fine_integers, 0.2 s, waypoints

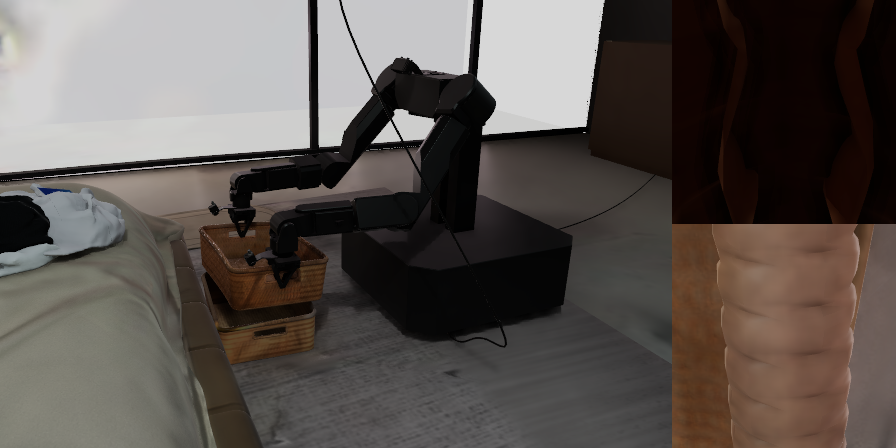R 678 -191 252, 6 7 -100, 5 -100 -7, 8. L 666 188 239, 5 -5 -100, 4 -100 5, 9. Base. Camera 1098 1583 941, -37 -86 -34, -92 39 0
67819,-19099,25198,-30658,-709,-902,828,66618,18794,23857,30861,689,680,923,0,0,0

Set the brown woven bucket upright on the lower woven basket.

68032,-19854,24268,-30757,-560,-293,0,66958,18097,23284,30812,591,308,0,0,0,1
